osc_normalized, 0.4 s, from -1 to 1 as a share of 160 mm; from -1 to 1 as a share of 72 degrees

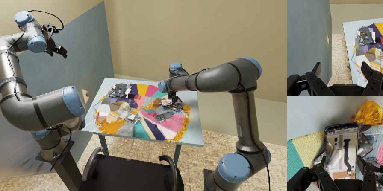R 562 -155 39, -1 0 -100, -87 -49 1, 68. L 376 542 435, 48 2 -88, -1 -100 -3, 87. Camera -461 -185 971, 73 18 -66, 23 -97 0

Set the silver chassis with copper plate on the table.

[0.303, 0.482, 0.034, 0.000, 0.000, 0.000, -0.34, 0.000, 0.000, 0.000, 0.000, 0.000, 0.000, -1.00]
